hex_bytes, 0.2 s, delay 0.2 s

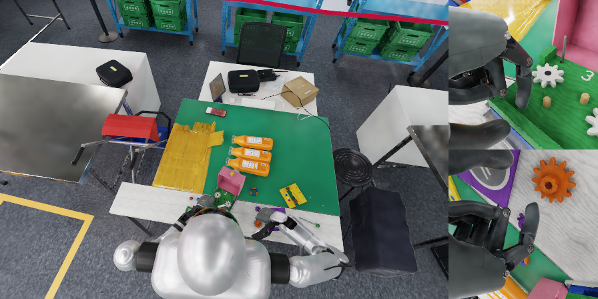R 250 1291 340, -1 100 1, -83 -1 56, 37, tips 16 98 124, 8 135 140, -4 97 79, -24 102 82, -45 98 76. L -26 1300 442, 41 89 18, -42 37 -83, 17, tips 5 -109 112, -3 -125 139, -11 -95 78, -31 -98 78, -52 -94 71. Camera 1341, 2 84 54, 100 -3 0

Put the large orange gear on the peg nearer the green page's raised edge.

8038218527F1807807AD8800800800800800800800800800800800800800800800800800800800800800CE1800800800800800800800800800800800800800800800
